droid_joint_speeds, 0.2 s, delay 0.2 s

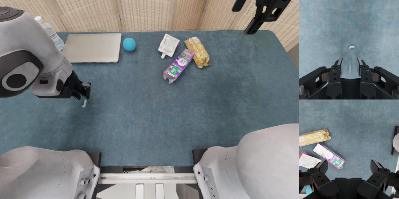R joints 0 -41 0 -153 0 112 45, 327 -247 318, -1 0 -100, -100 0 1, 85. L joints -51 -9 67 -175 44 168 109, 273 259 46, 0 0 -100, 3 100 0, 28. Camera 9 -14 524, 45 0 -89, -2 -100 -1

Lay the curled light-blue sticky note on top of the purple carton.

[0.00, 0.00, 0.00, 0.00, 0.00, 0.00, 0.00, 0.00, -1.71, 0.02, 1.70, 0.00, -0.16, 0.06, 0.15, 0.71]
